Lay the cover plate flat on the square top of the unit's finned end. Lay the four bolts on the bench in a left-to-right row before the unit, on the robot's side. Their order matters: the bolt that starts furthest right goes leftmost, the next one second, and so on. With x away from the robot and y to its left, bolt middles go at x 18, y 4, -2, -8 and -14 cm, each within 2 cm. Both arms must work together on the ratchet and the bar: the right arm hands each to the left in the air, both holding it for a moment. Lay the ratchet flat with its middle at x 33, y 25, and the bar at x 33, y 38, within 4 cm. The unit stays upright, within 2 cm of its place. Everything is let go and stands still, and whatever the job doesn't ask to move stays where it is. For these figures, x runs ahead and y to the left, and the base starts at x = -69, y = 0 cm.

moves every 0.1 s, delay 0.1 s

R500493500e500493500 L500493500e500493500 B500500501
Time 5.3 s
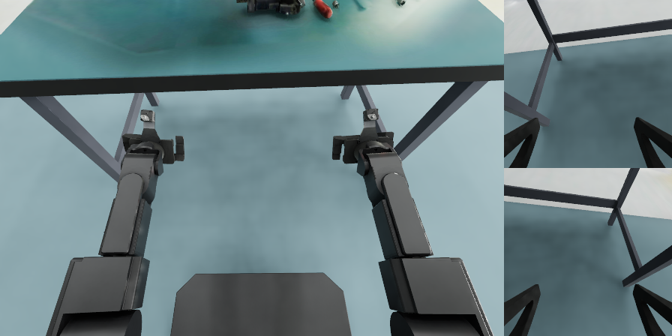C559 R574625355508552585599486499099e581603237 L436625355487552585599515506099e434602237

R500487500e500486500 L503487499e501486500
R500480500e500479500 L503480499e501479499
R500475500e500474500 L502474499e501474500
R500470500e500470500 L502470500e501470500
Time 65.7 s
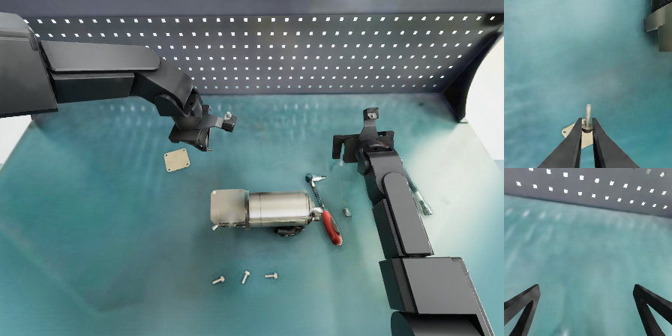C560 R572629350509552585599486498099e577609232 L471615328515599498481501402011e407528301

L538456450501500497491
L539460448501499497491
L539467444501499497491e501507500
L541471442501500497491e510513505
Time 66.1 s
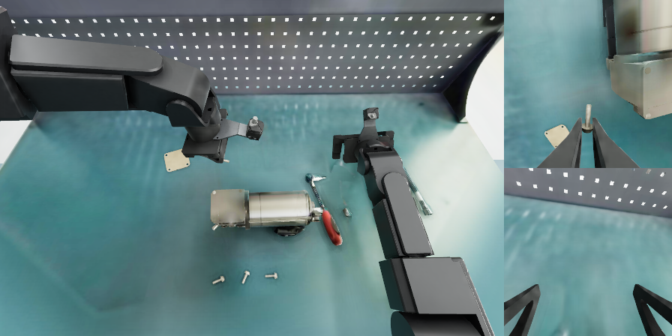C560 R572629350509552585599486498099e577609232 L484602312514599503490504401011e407527301

L547481437499500496491
L547487434499501497491
L545496436498501497491
L544504438498502497491
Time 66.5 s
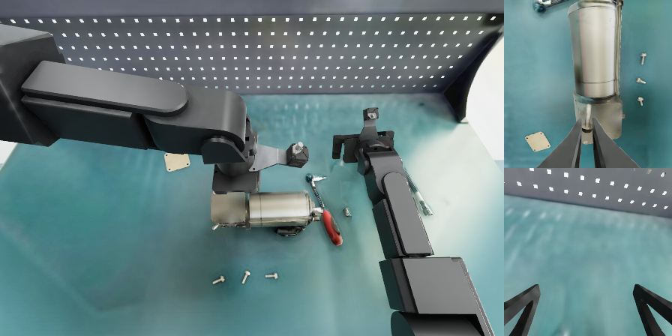C560 R572629350509552585599486498099e577609232 L500598291516599504497504400011e419535306

L541517442498501498491e565529516
L538527444497501499491e569528511
L529538453498502501491
L526547458497501500491
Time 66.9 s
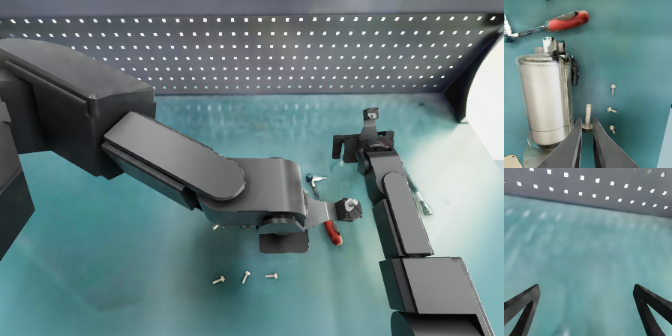C560 R572629350509552585599486498099e577609232 L516607271519598503498503400011e440549309

L519558472497498502491
L515563482498498502491e523541482
L509561493
L503558497501499503491
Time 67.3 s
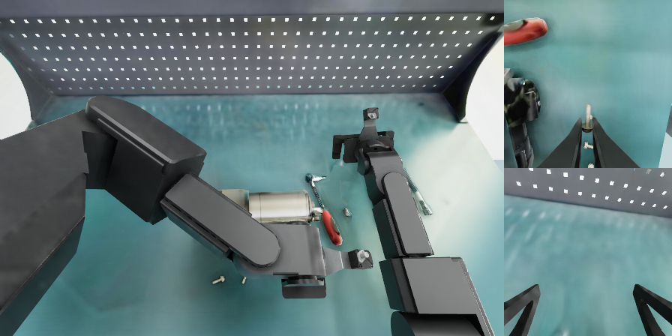C560 R572629350509552585599486498099e577609232 L523630261519598499499499400011e451565303

L501543502501498502491e495529481
L500532503e490527481
L499521503
L497516509501498501491
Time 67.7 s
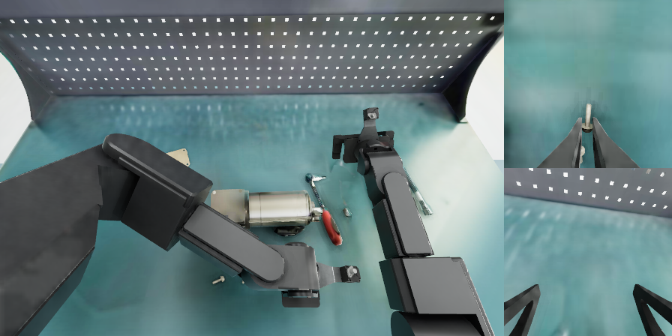C560 R572629350509552585599486498099e577609232 L523644259518598498499498400011e451575297

L499507508
L498503506e494505495
L499501504e494505495
L499501503
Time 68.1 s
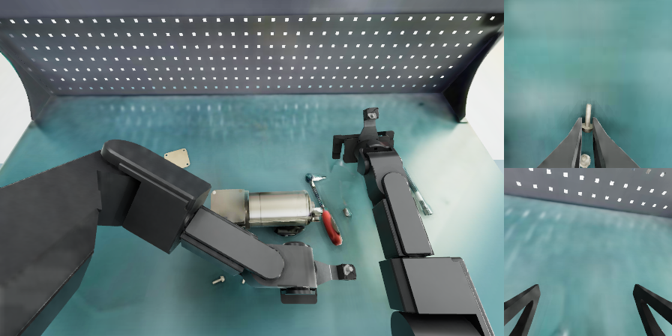C560 R572629350509552585599486498099e577609232 L523645260518598499499499400011e450576296

L498501505
L498500505
L498500505
L499500504
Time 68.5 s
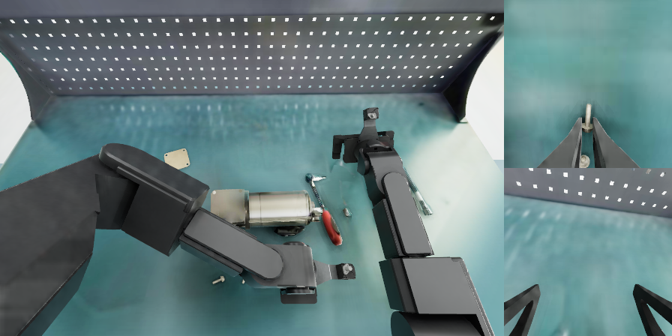C560 R572629350509552585599486498099e577609232 L523645260518598499499499400011e449577296

L499500503
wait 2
L499500501501499500540
L500500501501499500540
L500499500500500500540
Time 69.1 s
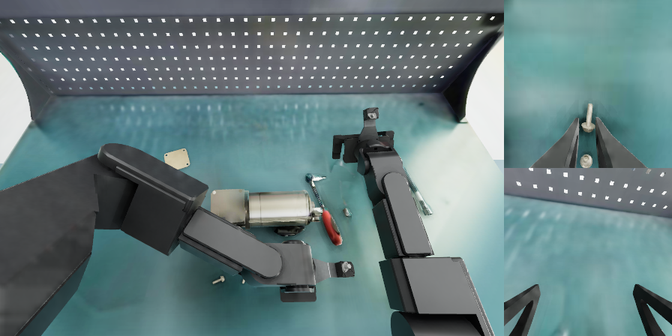C560 R572629350509552585599486498099e577609232 L523646262517598501501500400037e449577295

L501498497500501500540e496506494
L502491496500501500540e495506494
L502485492499499499536
L500468489499500499519
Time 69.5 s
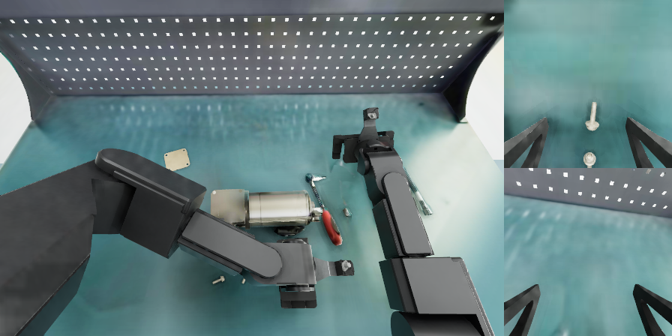C560 R572629350509552585599486498099e577609232 L522644262515599501502501400093e447578295

L499452486499502498507
L495438492500502497500
L489432501501502497500
L481433510501501497500e487456527
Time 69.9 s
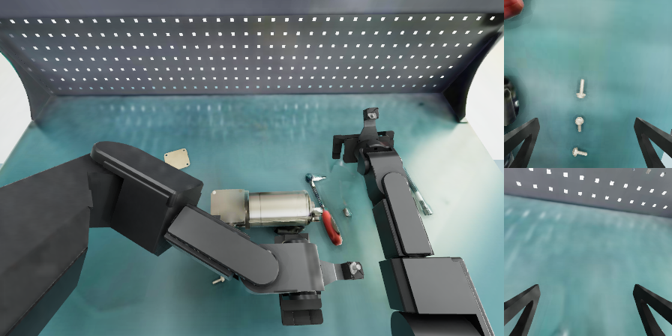C560 R572629350509552585599486498099e577609232 L519626259514599500503500400099e445571299

L475437515e481448528
L467444525502501499500
L463452527
L459462535501498500500e443441506
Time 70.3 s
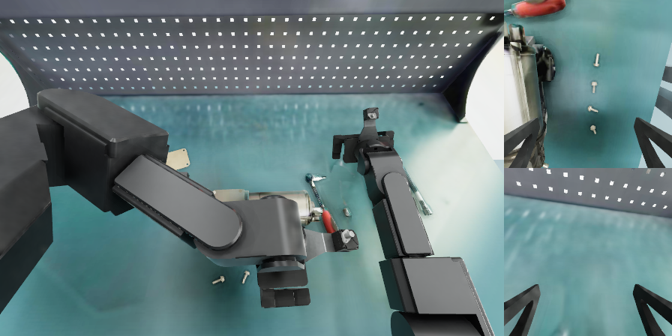C560 R572629350509552585599486498099e577609232 L507606268513599499504498400099e433553305

L458467541502497500500e441434500
L456476547503498501500
L455485545502496501500
L454497550501493502500
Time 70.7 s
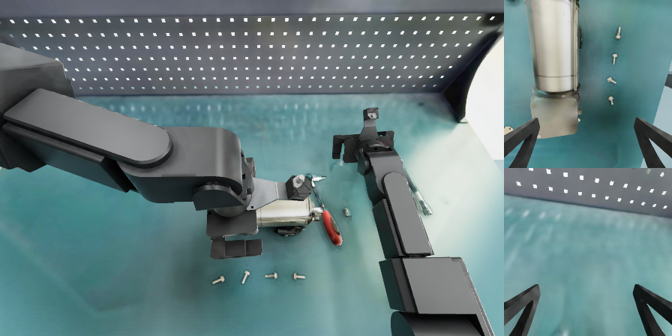C560 R572629350509552585599486498099e577609232 L490597283514599499507498400099e410533302

L455503554501493502500e458467475
L456511556502492502500e468476478
L454516554502493504500
L455525550500493504500
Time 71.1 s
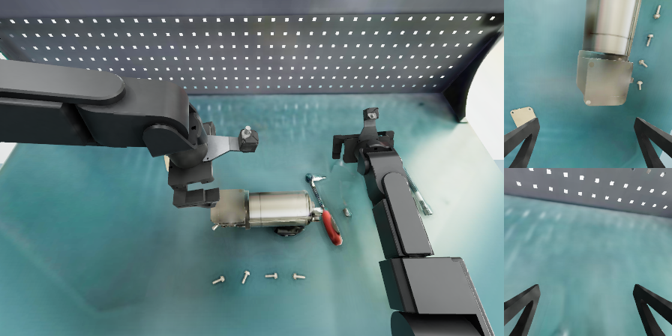C560 R572629350509552585599486498099e577609232 L474600302514599500513498401099e396525294

L456528550500492504500
L458532551501492504500
L458536548500492504500
L460542544499492504500e504519502
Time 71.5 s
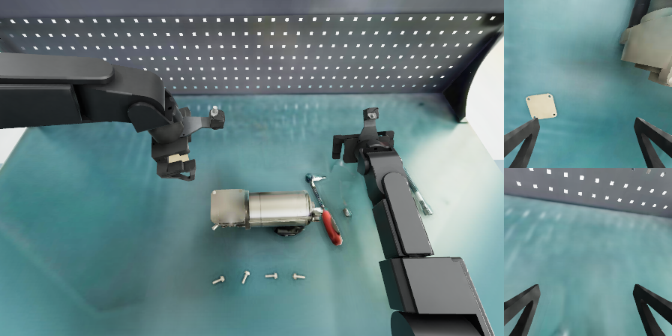C560 R572629350509552585599486498099e577609232 L460610321514599502522499402099e393526291

L462545542500493504500e509523506
L470546540500493503500
L472544542501494504500
L477542533500495503500
